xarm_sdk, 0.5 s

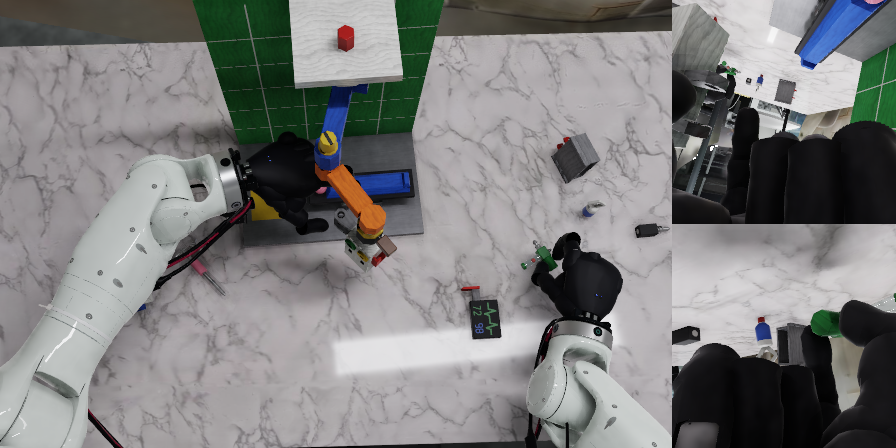R 432 -359 58, 59 47 -65, -67 74 -6, 13, tips -11 -144 194, 1 -154 181, -30 -137 94, -13 -136 82, 2 -128 80. L 476 -25 173, -51 -54 -67, 72 -69 1, 37, tips -38 143 189, -27 181 184, -29 139 86, -18 136 76, 1 130 70. Camera 165 -24 1124, 29 0 -96, -2 -100 0
right.set_servo_cartesian([431.6, -358.6, 57.6, -174.3, 49.2, -133.8])
right.set_gripper_position(118)
right.move_thumb(-10.8, -144.3, 193.6)
right.move_index(1.0, -154.1, 180.5)
right.move_middle(-29.7, -137.5, 94.5)
right.move_ring(-13.3, -136.2, 82.5)
right.move_little(1.9, -128.4, 80.2)
left.set_servo_cartesian([475.5, -24.8, 172.7, 179.2, 47.9, 45.6])
left.set_gripper_position(334)
left.move_thumb(-38.3, 142.8, 188.7)
left.move_index(-26.7, 180.6, 184.3)
left.move_middle(-28.9, 138.8, 85.5)
left.move_ring(-17.9, 135.7, 75.6)
left.move_little(1.0, 130.2, 69.6)

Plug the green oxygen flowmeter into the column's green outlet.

right.set_servo_cartesian([431.7, -358.6, 57.6, -174.4, 49.2, -133.9])
right.set_gripper_position(0)
right.move_thumb(-10.9, -144.4, 193.6)
right.move_index(1.0, -154.3, 180.7)
left.set_servo_cartesian([460.7, -35.5, 161.3, 178.5, 48.0, 43.7])
left.set_gripper_position(0)
left.move_thumb(-27.4, 154.1, 182.8)
left.move_index(-18.3, 167.0, 177.3)
